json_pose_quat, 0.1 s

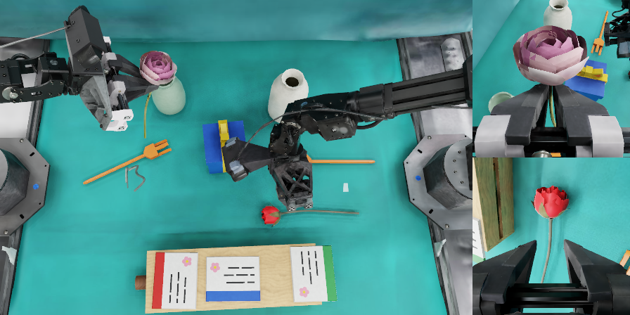R -37 -115 67, -39 -4 -92, 91 14 -39, 29. L 117 127 241, 27 -82 -51, -94 -33 3, 1. Camera -222 0 827, 33 -2 -94, -1 -100 2
{"right": {"position": [-0.037, -0.115, 0.067], "rotation": [0.138, -0.637, -0.744, 0.146], "gripper": 0.029}, "left": {"position": [0.117, 0.127, 0.241], "rotation": [0.296, 0.712, -0.498, 0.397], "gripper": 0.001}}

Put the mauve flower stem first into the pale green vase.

{"right": {"position": [-0.040, -0.120, 0.060], "rotation": [0.133, -0.640, -0.740, 0.157], "gripper": 0.028}, "left": {"position": [0.172, 0.132, 0.271], "rotation": [0.282, 0.669, -0.453, 0.518], "gripper": 0.000}}
